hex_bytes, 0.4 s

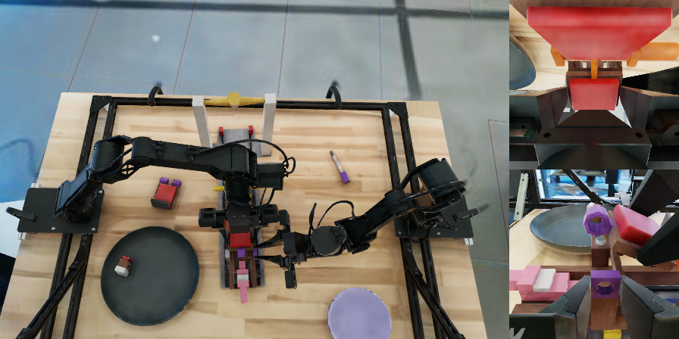R 32 942 190, -97 25 -6, -6 0 100, 20. L -16 918 219, 4 77 -63, 100 1 7, 59. Camera 1037, 2 92 40, 100 -2 0

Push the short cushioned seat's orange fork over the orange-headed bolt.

800800800800800800FFF82480B7E38027FC7EFC91
